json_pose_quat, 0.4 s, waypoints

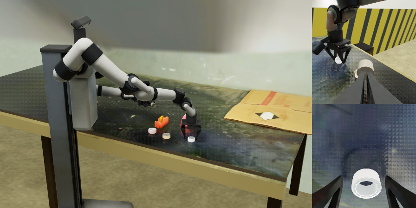R 537 38 17, 0 0 -100, 100 0 0, 56. L 310 194 140, 51 -86 0, -86 -51 0, 3. Camera 552 -1685 830, -11 93 -34, 99 12 0
{"right": {"position": [0.537, 0.038, 0.017], "rotation": [0.001, -0.707, -0.707, -0.002], "gripper": 0.056}, "left": {"position": [0.310, 0.194, 0.140], "rotation": [0.351, 0.613, -0.351, 0.615], "gripper": 0.003}}

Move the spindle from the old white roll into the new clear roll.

{"right": {"position": [0.505, 0.043, 0.062], "rotation": [-0.003, -0.708, -0.706, -0.005], "gripper": 0.058}, "left": {"rotation": [0.351, 0.613, -0.350, 0.616], "gripper": 0.000}}
